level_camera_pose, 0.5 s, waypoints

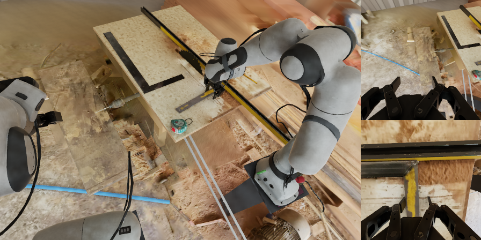R 293 955 756, 2 100 -7, 60 -7 -80, 60. L -344 595 308, -19 88 43, 92 1 38, 88. Camera 992, 11 85 51, 99 -12 0
R573739439502600493560493420060 L414649327481588543592501538088

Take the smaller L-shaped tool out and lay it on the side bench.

R575737434502600494563494423020
